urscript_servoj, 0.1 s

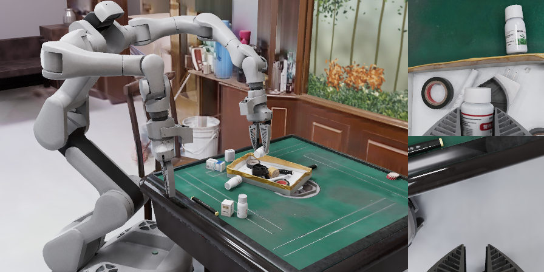R joints 63 -80 -117 -117 74 -79 11, 446 -390 150, 14 -4 -99, 62 -78 11, 22. L joints -51 35 118 -84 -26 17 -52, 619 108 131, 18 -20 -96, -91 34 -24, 34. Camera 1032 -1661 847, -33 88 -34, 94 35 0
servoj([1.1053, -1.3957, -2.0474, -2.0354, 1.2944, -1.3841, 0.1905]) # right
rq_move(208) # right
servoj([-0.8870, 0.6194, 2.0617, -1.4625, -0.4567, 0.3023, -0.9087]) # left
rq_move(183) # left

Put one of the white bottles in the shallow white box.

rq_move(205) # right
servoj([-0.8600, 0.6676, 2.0944, -1.3874, -0.4120, 0.2163, -0.8932]) # left
rq_move(255) # left
